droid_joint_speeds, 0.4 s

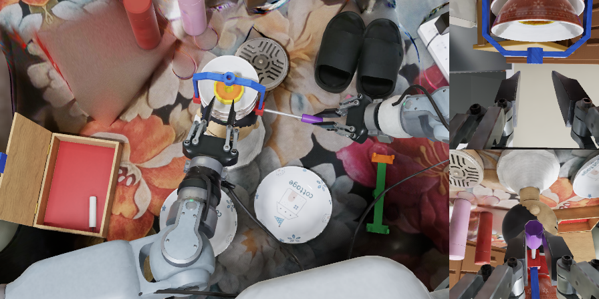R joints -135 -26 49 109 -117 -11 9, 377 -189 277, 31 63 -71, -90 44 -1, 16. L joints 21 -40 59 -137 120 -6 63, 407 -3 444, 84 -41 -35, 43 90 -3, 31. Camera 118 64 1436, 21 -5 -98, -24 -97 0

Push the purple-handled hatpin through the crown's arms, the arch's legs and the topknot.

[-0.06, -0.09, 0.06, 0.00, 0.06, 0.01, -0.05, 1.00, 0.00, 0.00, 0.00, 0.00, 0.00, 0.00, 0.00, 0.68]
